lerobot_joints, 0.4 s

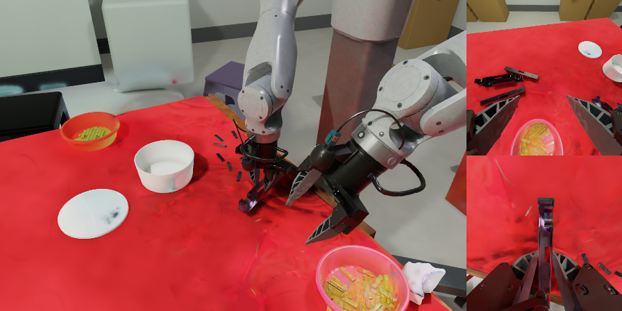R joints -72 -90 28 -49 62 50 -36, 263 15 47, -1 0 -100, 41 -91 0, 21. L joints 96 -26 -53 -99 -63 19 11, 367 288 224, 57 -17 -80, -26 -97 2, 83. Camera 682 623 683, -39 -70 -59, -87 49 0
{"right_j1.pos": -72.2, "right_j2.pos": -89.8, "right_j3.pos": 28.5, "right_j4.pos": -48.6, "right_j5.pos": 62.1, "right_j6.pos": 49.8, "right_j7.pos": -35.7, "right_grip.pos": 25, "left_j1.pos": 96.2, "left_j2.pos": -26.1, "left_j3.pos": -53.0, "left_j4.pos": -99.4, "left_j5.pos": -63.1, "left_j6.pos": 19.1, "left_j7.pos": 11.5, "left_grip.pos": 100}

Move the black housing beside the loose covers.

{"right_j1.pos": -74.2, "right_j2.pos": -88.3, "right_j3.pos": 30.2, "right_j4.pos": -50.9, "right_j5.pos": 63.8, "right_j6.pos": 47.9, "right_j7.pos": -37.9, "right_grip.pos": 19, "left_j1.pos": 96.2, "left_j2.pos": -26.1, "left_j3.pos": -53.0, "left_j4.pos": -99.4, "left_j5.pos": -63.1, "left_j6.pos": 19.1, "left_j7.pos": 11.5, "left_grip.pos": 100}
